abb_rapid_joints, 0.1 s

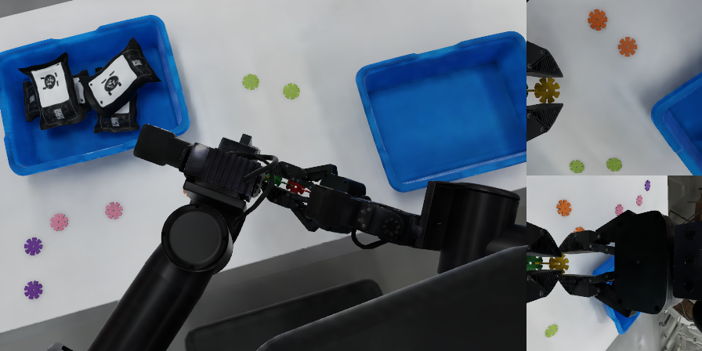R joints -3 -43 57 -108 -8 15 -5, 334 -11 134, 58 60 -55, 80 -54 26, 15. L joints -11 17 -47 -98 105 -13 75, 366 23 108, 21 -15 -97, 79 -56 26, 31. Camera 149 49 1008, 21 -6 -97, -26 -97 0
T_ROB_R: MoveAbsJ [-3.1,-42.5,56.7,-107.6,-8.4,15.3,-5.4], vmax, fine, tool0;
T_ROB_R: g_MoveTo 15.0;
T_ROB_L: MoveAbsJ [-11.3,17.2,-47.2,-98.0,105.1,-12.6,74.9], vmax, fine, tool0;
T_ROB_L: g_MoveTo 30.7;

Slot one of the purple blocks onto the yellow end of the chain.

T_ROB_R: MoveAbsJ [-3.5,-41.3,56.6,-106.5,-8.0,15.4,-4.9], vmax, fine, tool0;
T_ROB_R: g_MoveTo 15.8;
T_ROB_L: MoveAbsJ [-11.3,17.1,-47.2,-98.0,104.9,-12.8,74.9], vmax, fine, tool0;
T_ROB_L: g_MoveTo 15.8;
